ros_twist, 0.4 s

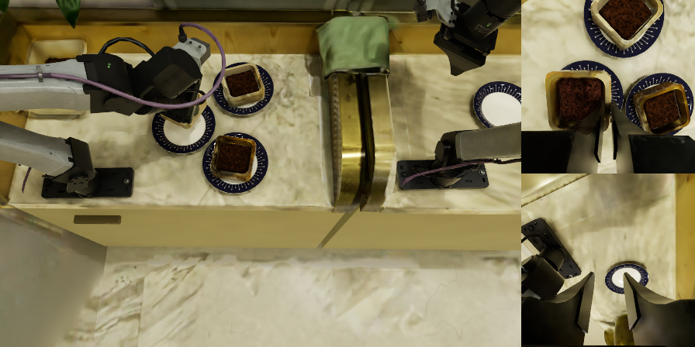R 178 -387 190, 8 22 -97, 93 -37 -1, 39. L 132 152 113, 53 -36 -76, -51 -86 5, 9. Camera -287 16 830, 35 -1 -94, -2 -100 0

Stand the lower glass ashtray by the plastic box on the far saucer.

right_twist: {linear: {x: 0.000, y: 0.000, z: 0.000}, angular: {x: 0.00, y: 0.00, z: 0.00}}
right_gripper: {position: 0.040}
left_twist: {linear: {x: -0.018, y: -0.010, z: -0.056}, angular: {x: 0.00, y: -0.01, z: -0.03}}
left_gripper: {position: 0.000}
